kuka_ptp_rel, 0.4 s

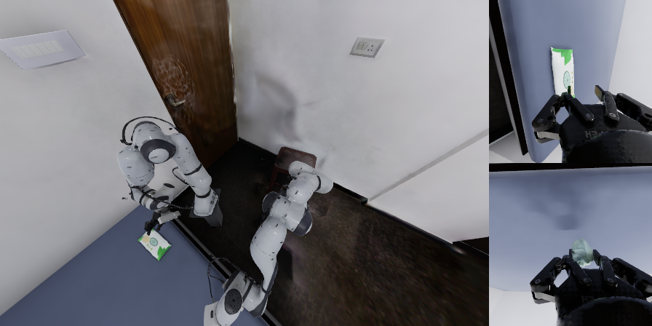R joints 141 60 2 -77 -6 164 1, -672 153 83, -36 27 -89, -59 -81 0, 52. L joints 144 0 -15 -165 152 146 -83, -278 634 136, -65 37 -67, -58 34 74, 61. Camera -457 5 1114, 62 4 -79, 4 -100 -2

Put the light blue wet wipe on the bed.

R: PTP_REL {A1 0.64, A2 1.44, A3 0.36, A4 0.82, A5 -0.21, A6 1.32, A7 0.19}
R: GRIP(17.3)
L: GRIP(61.3)
